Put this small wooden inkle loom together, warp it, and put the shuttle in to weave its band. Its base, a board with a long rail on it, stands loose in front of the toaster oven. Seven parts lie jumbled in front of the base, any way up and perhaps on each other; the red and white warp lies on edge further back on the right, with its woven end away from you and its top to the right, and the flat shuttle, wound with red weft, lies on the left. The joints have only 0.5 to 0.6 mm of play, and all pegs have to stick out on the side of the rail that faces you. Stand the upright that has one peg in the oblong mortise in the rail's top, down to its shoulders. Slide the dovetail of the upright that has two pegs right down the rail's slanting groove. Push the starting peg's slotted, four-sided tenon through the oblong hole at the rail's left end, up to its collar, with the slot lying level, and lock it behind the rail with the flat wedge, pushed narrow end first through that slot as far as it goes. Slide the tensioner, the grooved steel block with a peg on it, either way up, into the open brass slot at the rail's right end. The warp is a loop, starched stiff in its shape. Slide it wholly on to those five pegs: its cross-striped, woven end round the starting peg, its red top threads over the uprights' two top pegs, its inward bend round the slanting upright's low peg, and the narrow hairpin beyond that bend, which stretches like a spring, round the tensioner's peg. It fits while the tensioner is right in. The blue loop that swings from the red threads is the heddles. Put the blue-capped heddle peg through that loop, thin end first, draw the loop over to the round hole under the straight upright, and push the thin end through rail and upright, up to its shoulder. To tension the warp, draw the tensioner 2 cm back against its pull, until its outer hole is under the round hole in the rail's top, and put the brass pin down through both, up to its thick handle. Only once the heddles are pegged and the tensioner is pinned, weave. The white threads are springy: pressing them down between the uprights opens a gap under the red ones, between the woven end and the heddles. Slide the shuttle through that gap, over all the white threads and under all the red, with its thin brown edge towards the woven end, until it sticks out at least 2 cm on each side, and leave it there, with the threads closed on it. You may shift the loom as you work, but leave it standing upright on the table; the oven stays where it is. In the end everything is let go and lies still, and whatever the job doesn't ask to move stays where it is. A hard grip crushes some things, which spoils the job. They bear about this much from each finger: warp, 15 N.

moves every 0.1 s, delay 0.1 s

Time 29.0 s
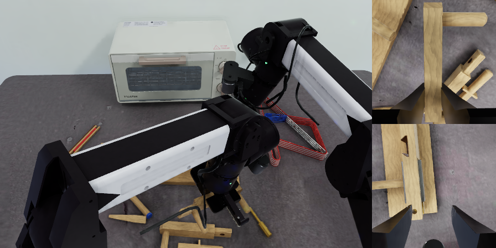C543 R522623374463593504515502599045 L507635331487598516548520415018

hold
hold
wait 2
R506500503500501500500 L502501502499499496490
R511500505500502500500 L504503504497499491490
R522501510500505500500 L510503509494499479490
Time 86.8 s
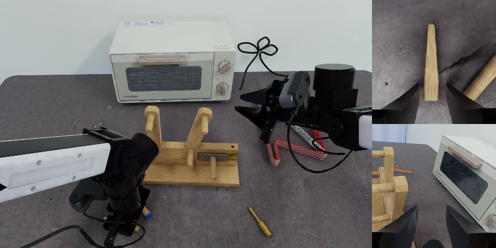C543 R525603371416527548544482588032 L467654325501600501526499596031

L498502499499500500470
L498502499499500501470
L498503499499501501484
L498502499500501501487
L499502499500500501487
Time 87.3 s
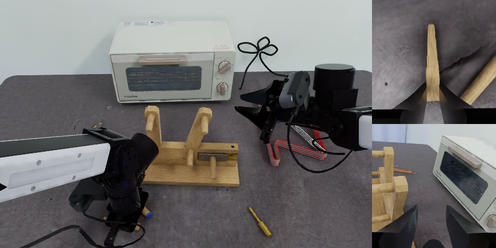C543 R525603371416527548544482588032 L467654325501600501527499596015

L499502499500500501487
L499502499
L499502499
L499502499
L499502499
L499502499
L499502499
L499502499
L499502499
L499502499
L499502499
L499501499
L499502499
L499502499
L499498499
L499495499
L498480502500505501490
L498466505500509501490
L498449511501520500490
L495441512501529500490
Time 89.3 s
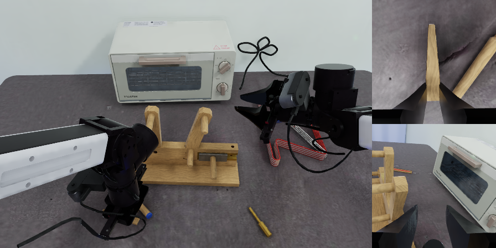C543 R525603371416527548544482588032 L466644327501600501538499593015

L491439510501535501490
L489441507500538501490
L488454512501540501490
L488467518501540501490
L488480526502541501490
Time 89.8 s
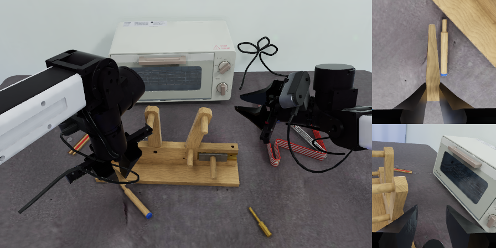C543 R525603371416527548544482588032 L462622334501600503578497562015

L488486531504542501490
L487489533505543501490
L486490534506543502490
L484491533506543502490
L483492532506542503490
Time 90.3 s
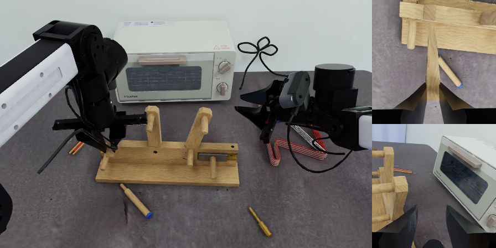C543 R525603371416527548544482588032 L455617349501600506600498502015

L482492532506542503490
L482493531506542504490
L480495529505543504490
L479495528505543505490
L478501526504542505490
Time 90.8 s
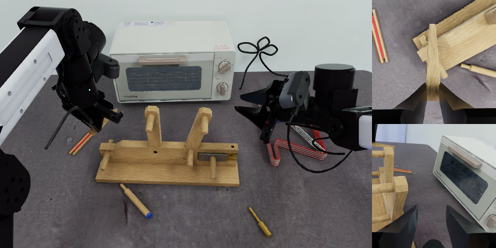C543 R525603371416527548544482588032 L444616364500599512581507442015

L477506524503542505490
L477521521500541505490
L478533519497540505490
L479543517496539504490
L479548515495538503490
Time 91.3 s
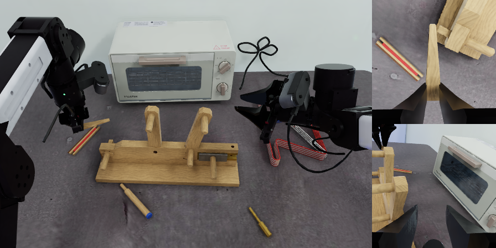C543 R525603371416527548544482588032 L430629374498600508525508404015

L486538511496531501490
L493529508497524499490
L503513504499514498490
L507503503501506497490
L507498502502502497490
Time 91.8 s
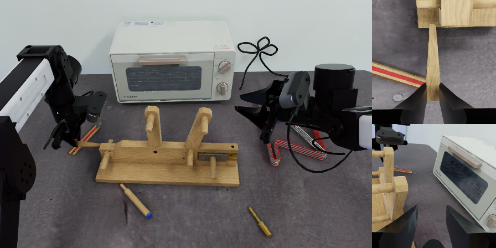C543 R525603371416527548544482588032 L425642376497600503493502400015

L507497502501501497490
L506495502502500497490
L506495501502500497490
L506497501501500497490
L506496502501500497490
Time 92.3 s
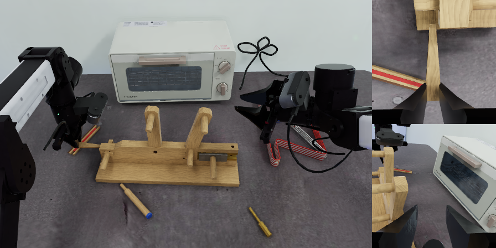C543 R525603371416527548544482588032 L426643376498600503493503400015

L504497501
hold
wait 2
L501500499
L503500499
L504500499
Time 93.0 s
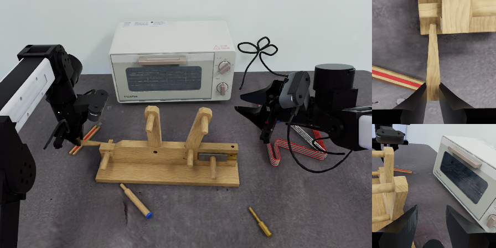C543 R525603371416527548544482588032 L427641377500600504493504400015

L505500499
L505499499
L505499500
L505498500
L507498500
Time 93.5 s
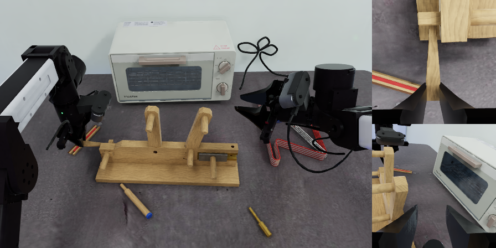C543 R525603371416527548544482588032 L429642376500600503493503400015

L507498500
L507499500
L507499500
L507499500
L507499500
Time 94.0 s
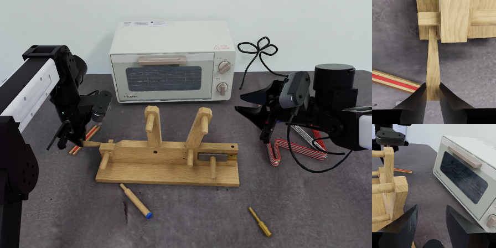C543 R525603371416527548544482588032 L429641376498600503494503400015

L507499500
L506500500
L504500500
L494499501
L492499501
L494499501
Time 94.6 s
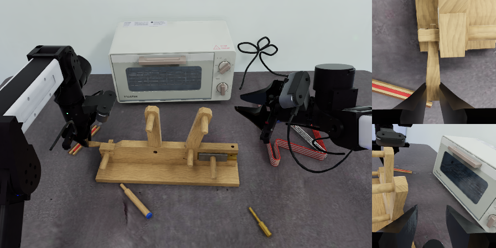C543 R525603371416527548544482588032 L432642376501600503492503400015

L497499501
hold
hold
hold
hold
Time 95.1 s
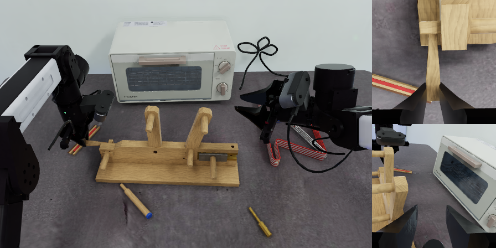C543 R525603371416527548544482588032 L430641377500600504493504400015

L502500499
L504501499
L508501499
L511501498
L513501498
L512500499
L509500500
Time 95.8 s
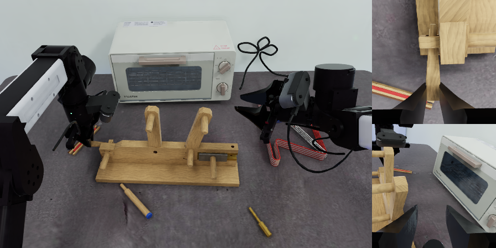C543 R525603371416527548544482588032 L435641376500600503493503400015

L507500500
L506500499501500500490
L508500499
L507500500
L507500500
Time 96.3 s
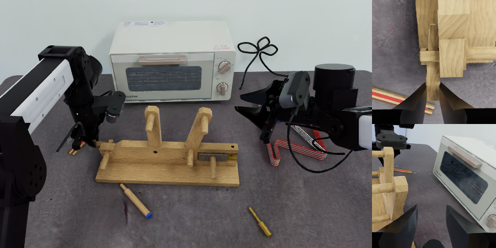C543 R525603371416527548544482588032 L437641376499600504493504400015

L508501500
L508500500
L507500500
L507501500
L508501500
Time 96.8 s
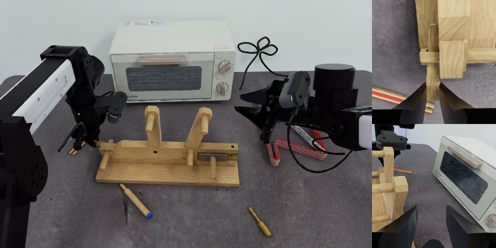C543 R525603371416527548544482588032 L437641376498600504493504400015

L508501500
L507501500
L507501499
L507501499
L507501499
L506501499
L506501499
L506501499
L506500499
L505500499
L505500499
L505500500
L505500500
L505500500
L505500500
L505500500
L505500500
L505500500
R506505504498501498489 L503500500
R511510508497502496489 L501500500500500500490
R524523515495503492494 L501500500500500500514
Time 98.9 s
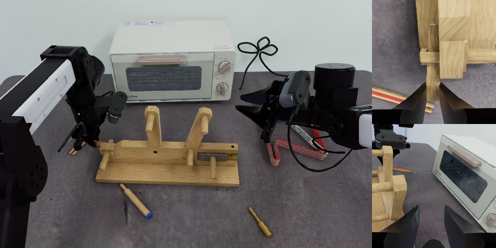C543 R527604373417529548545482588022 L437641376498600504493504400015

R533533519493504489500 L501500500500500500514
R541541519491505488500 L500500500500500500510
R543543515490504487500 L490499500500499503500
R546543510489503488500 L490496499499499503500
R547542506488502488500 L490492499499499503500
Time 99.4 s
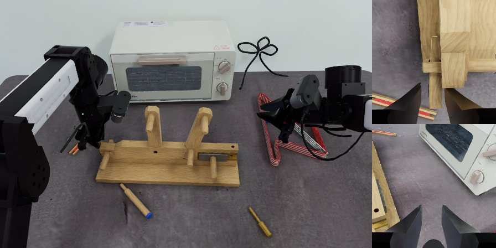C543 R545621382428549549548485586022 L441641376501600505492505400027

R548541500487500489500 L490488499500499503500
R549541496486499490500 L490486499500499503500
R547539490486498492500 L489488500500498504500
R544536485486498494500 L488491500500498504500
R531526485489497496500 L483496501500498507500
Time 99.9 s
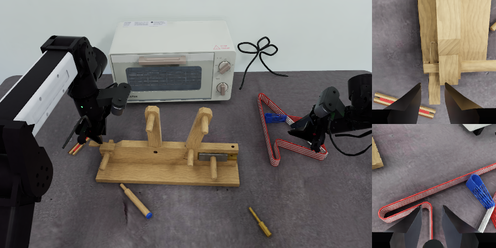C543 R568639382437568537547496588022 L444635375505600504491504400027

R521518488492497498500 L478499502501498508500
R508509493496498499500 L477500503501498508500
R501504495 L478499504502497508500
R499501497 L478498504502497508500
R499501497 L477499504502497508500
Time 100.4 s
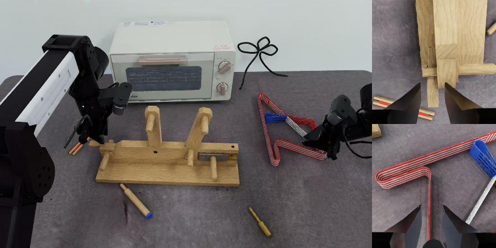C543 R574643380438572532546500589022 L444636375505600503491504400027

R499501497 L481498503502498507500
R498501497 L487498502501499505500
R499501498 L494498501501500503500
L497499500
hold
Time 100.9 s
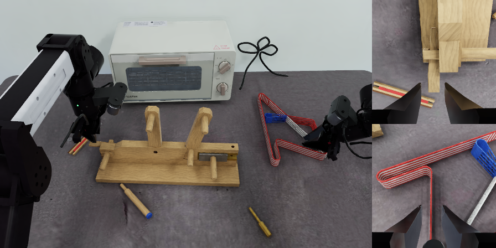C543 R574643380438572532546500589022 L439635375499600504493504400027

hold
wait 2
R496504502
R493507504
R491511506
R491512506
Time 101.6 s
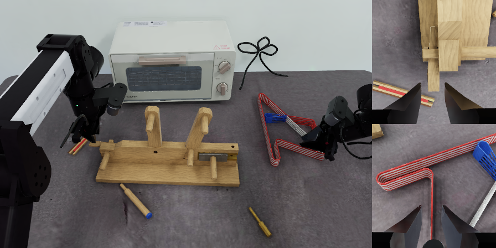C543 R572644380438572532545500589022 L439635376499600505493505400027

R493511505
R494509505
R498507503
R498507503
R497507503
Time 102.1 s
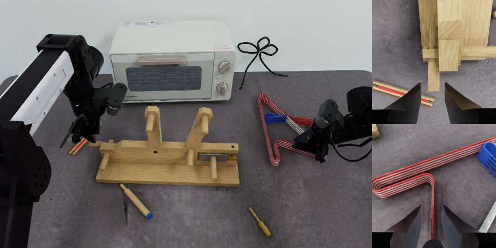C543 R569648382438572531545500589022 L439635376499600505493505400027

R496508503
R496507503
R498506503
R499505502
R500504501
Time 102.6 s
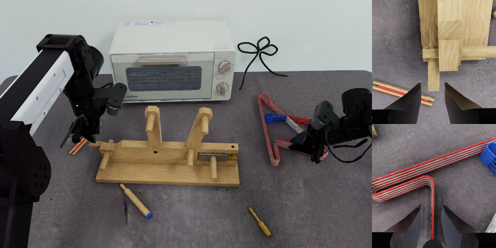C543 R567650383438572531545500589022 L439635376499600505493505400027

R501503501
R500503501499501500484
R500503501499501500484
R501503501499501500494
R501502501
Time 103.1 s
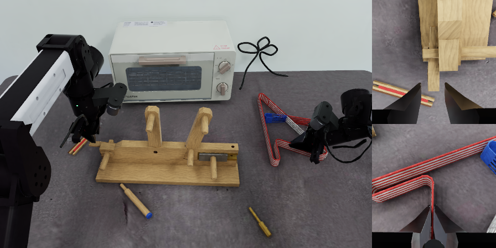C543 R567650383438572531546501589003 L439635376499600505493505400027

hold
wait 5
R500497499
R500494498
R498486490500499501500
R495477482500499503500
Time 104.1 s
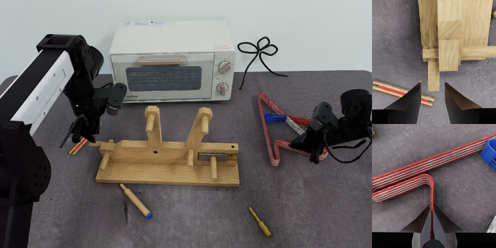C543 R567650383438572531546501589002 L439635376499600505493505400027

R487469471500496504500
R481465462501494505500
R478463456502492501500
R476464454502490497500
R477468451503489493500
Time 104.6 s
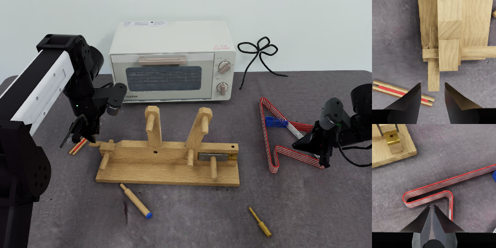C543 R562635368435570528540501592002 L439635376499600505493505400027

R481473448503490491500
R485478445503490490500
R487481444502490490500
R489485442502489490500
R491488440503488490500
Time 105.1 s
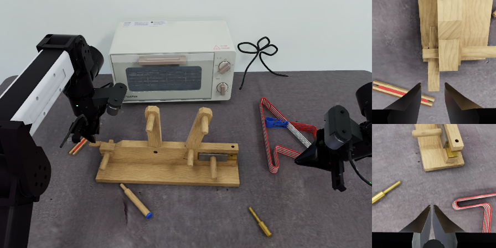C543 R554622343441577523524490597002 L439635376499600505493505400027

R493494440503488490500
R495497442504487489500
R491504459507484487500
R487509474511482484500
R478512494517479483500
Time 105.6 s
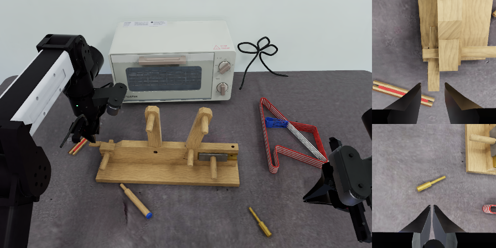C543 R550620319451585518499478598002 L439635376499600505493505400027

R471510507522477482500
R462506512525477484500
R457503511527478486500
R454498510528479487500
R452493510529480488500
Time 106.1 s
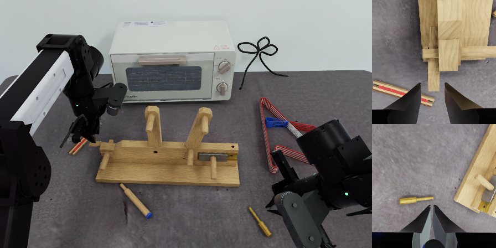C543 R533625319463587534456452576002 L439635376499600505493505400027

R454491518529482486500
R457491527528483483500
R458490535528485480500
R457490537528486478500
R463499534525487479500
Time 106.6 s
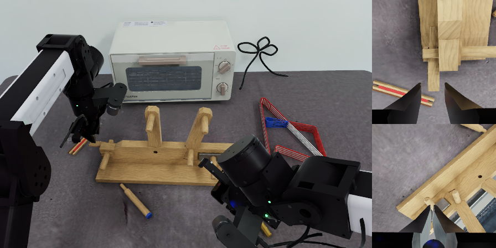C543 R508624330472574562422445529002 L439635376499600505493505400027

R469505531522487481500
R482508526515489487500
R491508522510491492500
R498503515506495497500
R500501508503497499500
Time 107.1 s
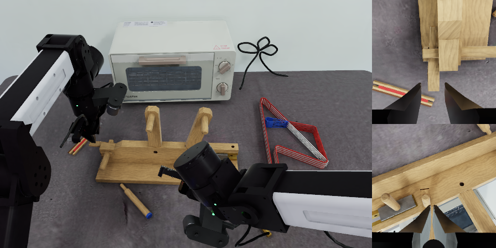C543 R499628340474564572410457506002 L439635376499600505493505400027

R500500502
hold
hold
hold
hold
hold
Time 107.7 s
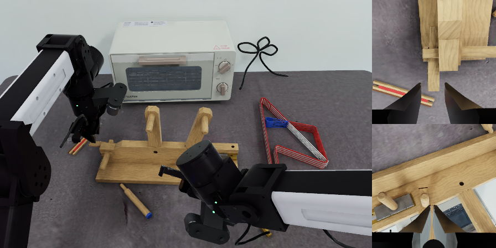C543 R499629342473563573410457503002 L439635376499600505493505400027

hold
hold
hold
R500498500500500500496
hold
hold
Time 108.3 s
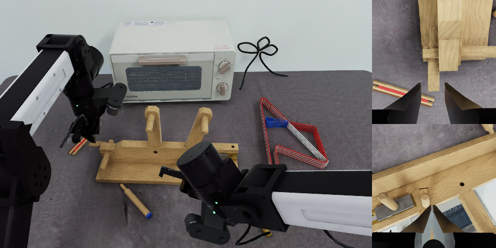C543 R499629342473563573410457503000 L439635376499600505493505400027

hold
hold
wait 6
R506502503497503503520
R513504506494505505520
R527508510487511511514
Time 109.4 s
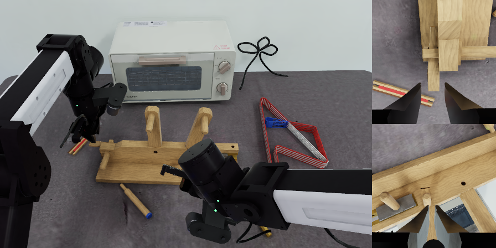C543 R501629343473565571411455507019 L439635376499600505493505400027

R537511512481516516500
R544512509477520519500
R544513504475521520500
R541510499476522522500
R539508497476523522500
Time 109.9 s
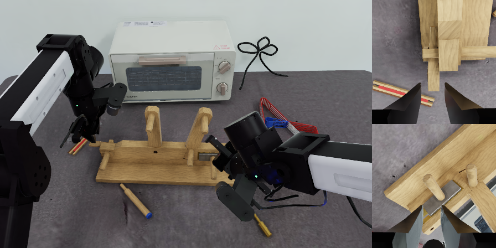C543 R519632349474578557431444546020 L439635376499600505493505400027

R536507499477524522500
R535509502476524522500
R534511513478524523500
R534515521478524523500
R536516524479524524500
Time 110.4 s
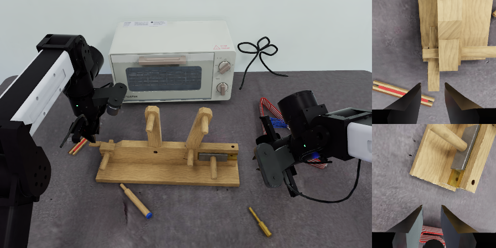C543 R538635355466585539476452584020 L439635376499600505493505400027

R537515524481524525500
R541514523482525526500
R543513521482525526500
R543510518484523526500
R543509514486522525500
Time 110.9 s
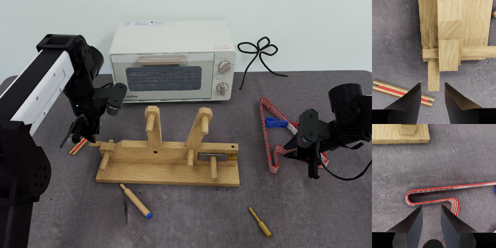C543 R562641370448579533532482593020 L439635376499600505493505400027

R531507508489516520500
R520505505492510514500
R505502501496504508500
R499502499498501505500
R496502498498500503500
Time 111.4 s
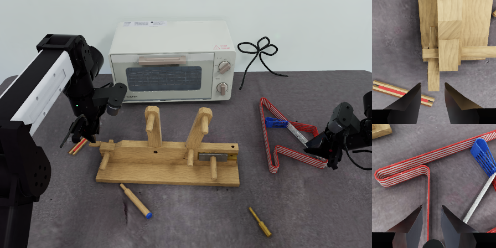C543 R573642374441572535550498587020 L439635376499600505493505400027

R496503498
R497503498
R497503498
R498502498
R498502499
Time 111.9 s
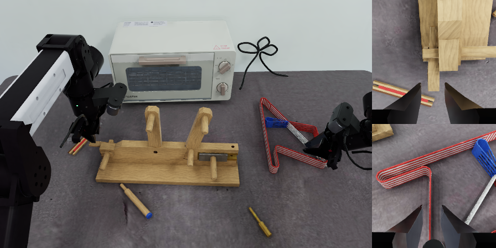C543 R573643373440572535550500587020 L439635376499600505493505400027

R499501499
hold
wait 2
R497504502
R493508504
R491511506
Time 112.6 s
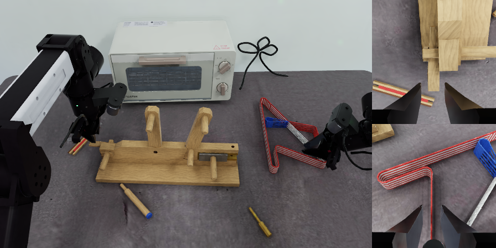C543 R572644374439572534549501587020 L439635376499600505493505400027

R492511506
R494510506
R496508505
R498506504
R499506503
